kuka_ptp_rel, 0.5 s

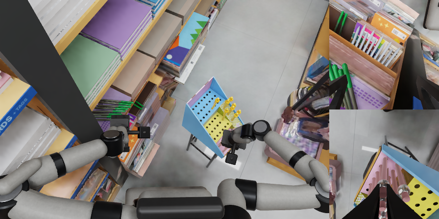R joints 42 107 40 -133 -23 -39 -59, 306 -275 122, 0 1 -100, 29 96 1, 8. L joints -94 75 -101 -141 16 52 -34, 304 186 297, 29 2 -96, -96 0 -29, 89. Camera -43 41 1259, 42 -2 -91, -2 -100 1

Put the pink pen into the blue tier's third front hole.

R: PTP_REL {A1 -5.21, A2 -9.10, A3 0.02, A4 -1.26, A5 4.87, A6 -5.80, A7 -10.66}
R: GRIP(0.0)
